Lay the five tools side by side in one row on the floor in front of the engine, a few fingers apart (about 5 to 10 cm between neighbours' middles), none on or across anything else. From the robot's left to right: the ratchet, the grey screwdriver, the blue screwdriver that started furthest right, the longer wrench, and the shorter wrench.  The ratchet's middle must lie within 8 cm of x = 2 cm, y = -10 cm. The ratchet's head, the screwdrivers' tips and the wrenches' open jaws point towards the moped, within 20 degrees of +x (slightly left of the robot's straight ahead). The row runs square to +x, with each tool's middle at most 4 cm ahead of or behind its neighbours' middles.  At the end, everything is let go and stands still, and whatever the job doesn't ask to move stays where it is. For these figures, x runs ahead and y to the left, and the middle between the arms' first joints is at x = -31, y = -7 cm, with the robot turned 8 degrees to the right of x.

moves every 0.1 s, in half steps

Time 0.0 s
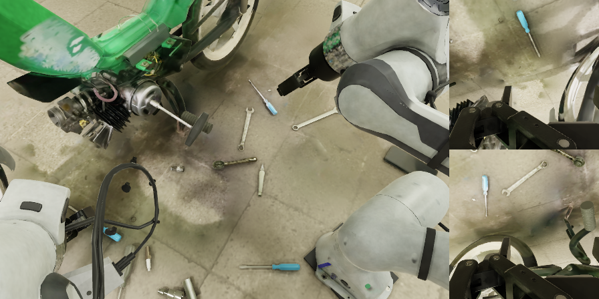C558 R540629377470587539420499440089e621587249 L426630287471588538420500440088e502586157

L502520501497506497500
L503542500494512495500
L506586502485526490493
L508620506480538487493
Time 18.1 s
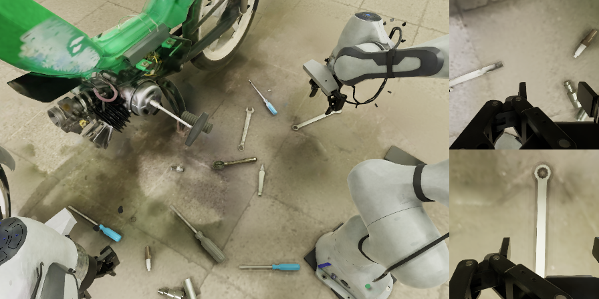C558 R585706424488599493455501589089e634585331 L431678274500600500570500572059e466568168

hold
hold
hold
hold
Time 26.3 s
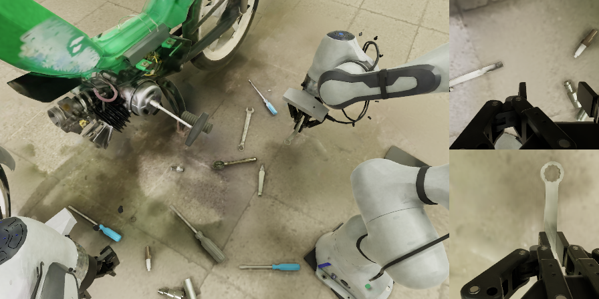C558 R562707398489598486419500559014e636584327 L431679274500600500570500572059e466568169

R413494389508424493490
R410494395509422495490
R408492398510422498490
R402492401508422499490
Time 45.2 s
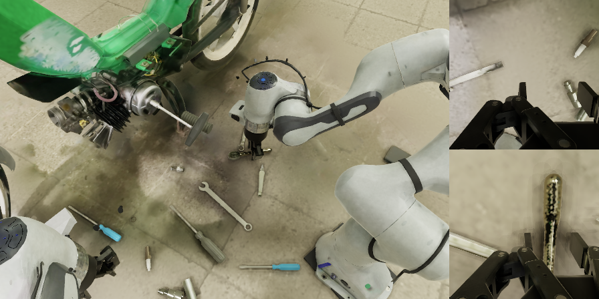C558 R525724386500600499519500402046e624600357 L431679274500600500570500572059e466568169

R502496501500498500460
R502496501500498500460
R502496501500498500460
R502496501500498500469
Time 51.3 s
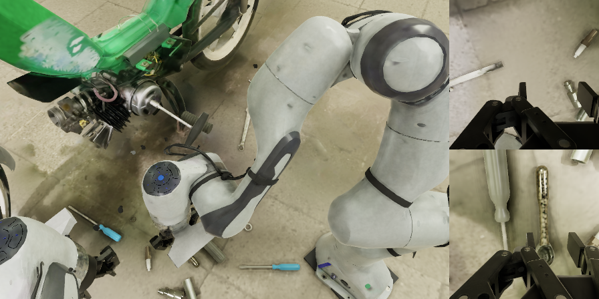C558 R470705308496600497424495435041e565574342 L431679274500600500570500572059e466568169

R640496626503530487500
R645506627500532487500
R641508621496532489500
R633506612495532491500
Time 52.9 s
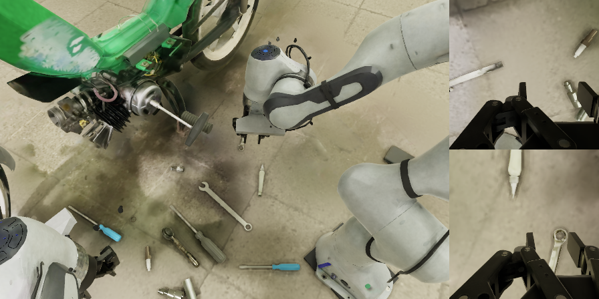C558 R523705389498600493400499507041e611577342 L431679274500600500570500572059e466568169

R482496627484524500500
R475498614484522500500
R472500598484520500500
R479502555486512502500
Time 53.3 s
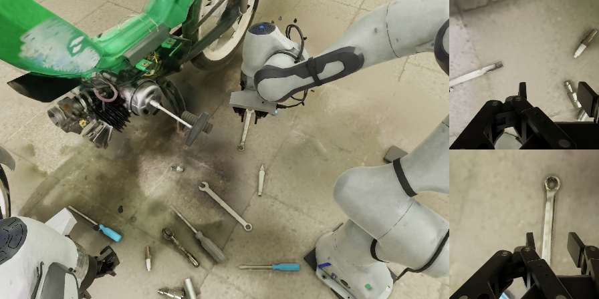C558 R521704409498600492402500519041e607582350 L431679274500600500570500572059e466568169

R484502520486506502500
R489502494487502503500
R495502483489502501500
R497502482489500501500
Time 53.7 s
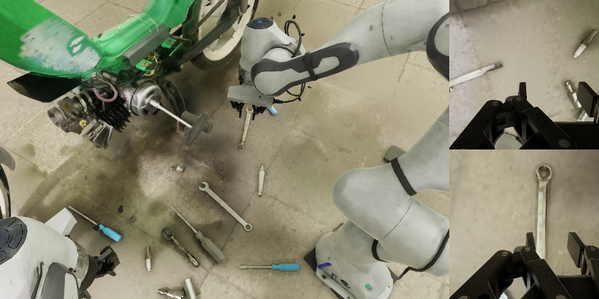C558 R520704411497600491402499521041e607584353 L431679274500600500570500572059e466568169

R498500483490500500500
R497500487492500501500
R496500492
R495500496
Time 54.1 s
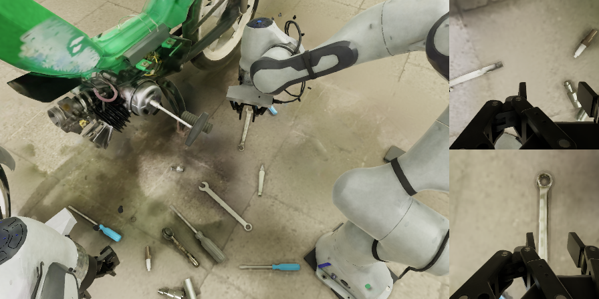C558 R519704409497599487403500523041e607585353 L431679274500600500570500572059e466568169

hold
hold
hold
hold
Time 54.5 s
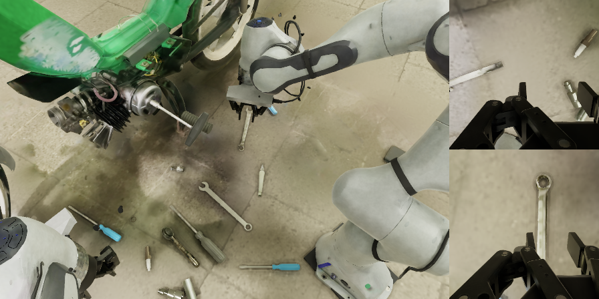C558 R519704409496599486402500522041e607585354 L431679274500600500570500572059e466568169

hold
hold
R501524498
R499546494
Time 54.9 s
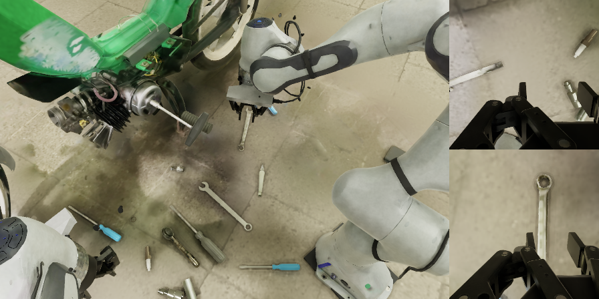C558 R519705409497599486402500522041e607586354 L431679274500600500570500572059e466568169

R497568495
R493576497
R491566498
R492556501506502502500
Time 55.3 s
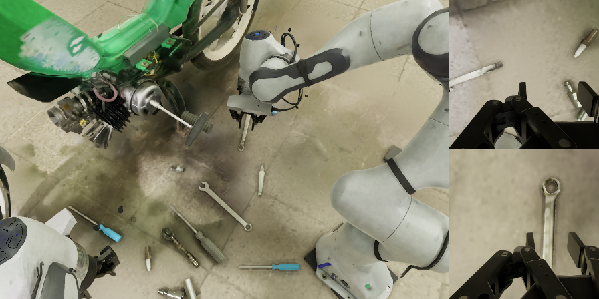C558 R519715407497599483402501520041e605589358 L431679274500600500570500572059e466568169

R492544504507504501500
R494534508507506501500
R494530508508506499500
R494526508508506499500
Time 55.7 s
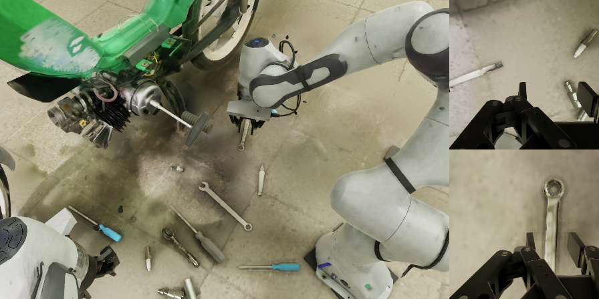C558 R519720406497599483402501520041e605592360 L431679274500600500570500572059e466568169

R494522508508504499500
R494522508507504501500
R494520511507504501500
R494520511507506501500
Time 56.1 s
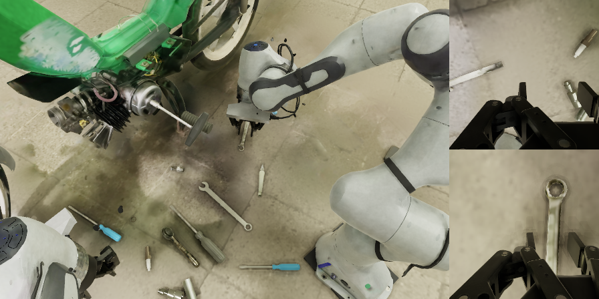C558 R519723406497599483402501520041e604593362 L431679274500600500570500572059e466568169

R494518511507506501500
R494516508507506501500
R494512508507504501500
R494510508510504500500
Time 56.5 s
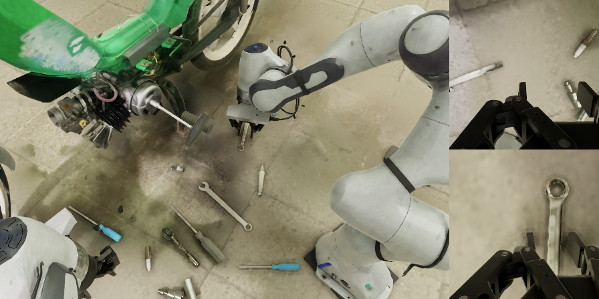C558 R519724406497598483402501520041e604594362 L431679274500600500570500572059e466568169

R494506511510504500500
R495506509508504499500
R497504507507504501500
R497504507507504501500
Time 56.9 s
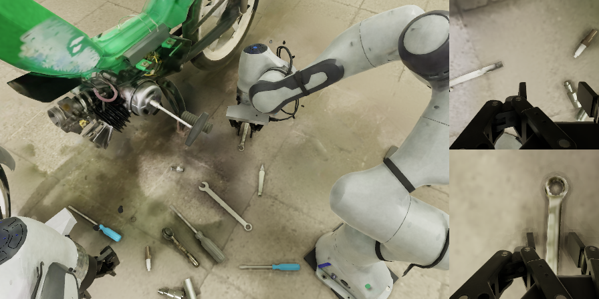C558 R519725407497599484402501520041e604594363 L431679274500600500570500572059e466568169

R496504505507504501500
R497504500
R500502497
R501502496
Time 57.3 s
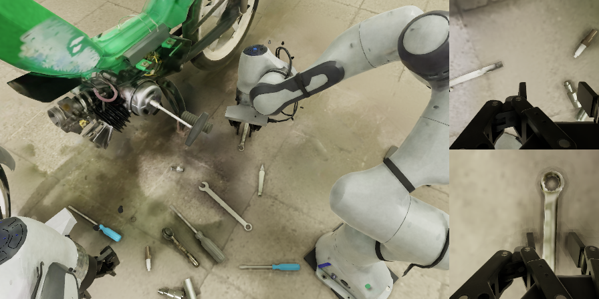C558 R518725408497599487402500522041e604594363 L431679274500600500570500572059e466568169

R502500494
R504500495
R504500495
R504500495
R504500495
R504500495
R504496495
R504492495
R504492495
R504492495
R504492495
R504492495
R505492497
R506492499
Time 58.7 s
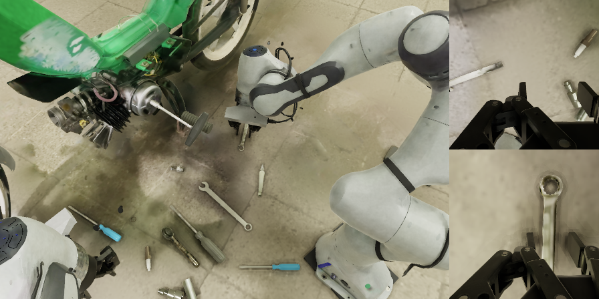C558 R518725407496599487402499521041e604594363 L431679274500600500570500572059e466568169

R507492501
R506492502
R505492504
R503492505
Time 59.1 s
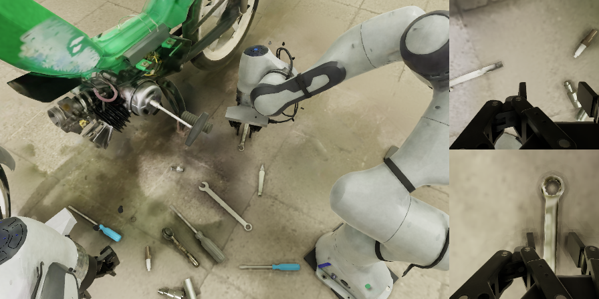C558 R518725407496599487402499522041e605594362 L431679274500600500570500572059e466568169

R502494504
R502496501
hold
hold
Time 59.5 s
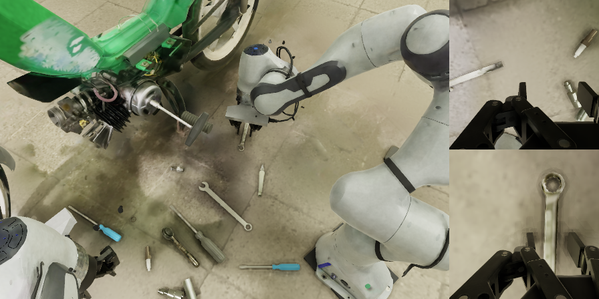C558 R518724408497599488402499522041e604593362 L431679274500600500570500572059e466568169

hold
hold
R498500499497500500460
R498500499497500500460
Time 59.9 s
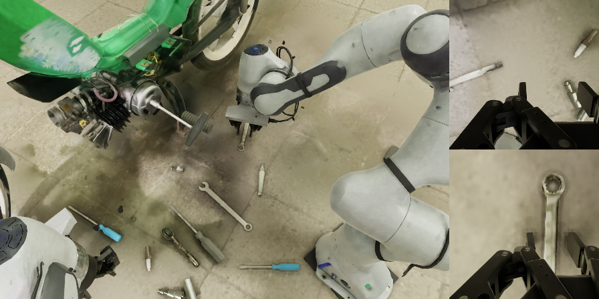C558 R518724407497599487402500522041e604593362 L431679274500600500570500572059e466568169

R500500500498500499460
R499500502500500500474
R499494502500500500487
R499486502500500500487
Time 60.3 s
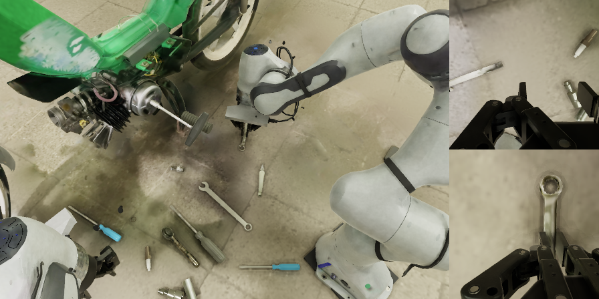C558 R518724407497599487403500522013e604593362 L431679274500600500570500572059e466568169

R499466504500500500487
R501448506
R505422507500496500490
R512404504503492500490
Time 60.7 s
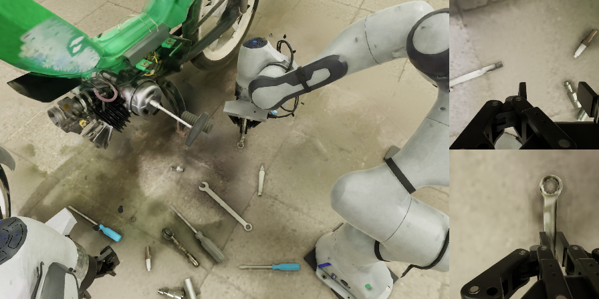C558 R517718406497599485403500523013e605591360 L431679274500600500570500572059e466568169

R520414475503478500490
R528434443503464500490
R534464397503448500490
R537482365502436501490
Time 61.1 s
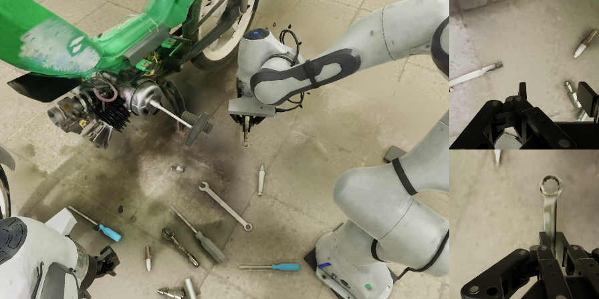C558 R519707397500599485400500505013e609584352 L431679274500600500570500572059e466568169

R531492353502432501490
R527494358504430501490
R515492363507428503490
R503490366509426505490
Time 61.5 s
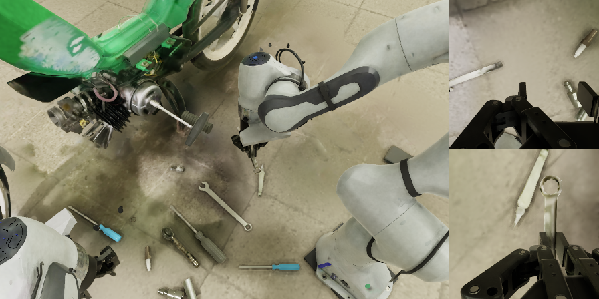C558 R522706374505598483403500476013e613580344 L431679274500600500570500572059e466568169

R486488368509424505490
R470488368508424506490
R461506392508432506490
R456522414507440508490
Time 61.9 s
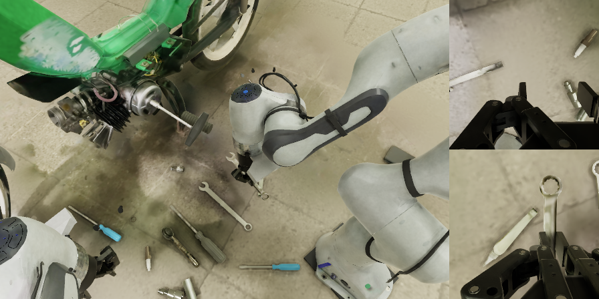C558 R522707348513598486420502440013e612577342 L431679274500600500570500572059e466568169

R458548453505458509490e452510541
R458568482506472512490e434510547
R464570507506484512490
R468562518506492512490
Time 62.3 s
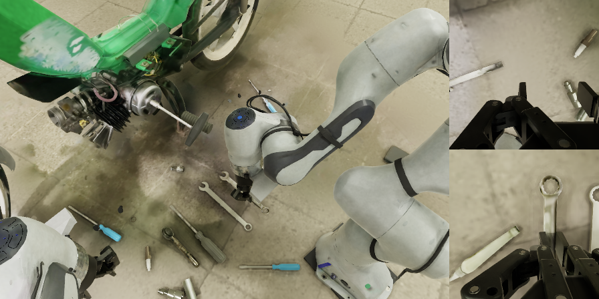C558 R521717340514598487429500429013e605579347 L431679274500600500570500572059e466568169

R467544525507496511490
R465530528508498509490
R463518527508498509490
R463512527510498510490
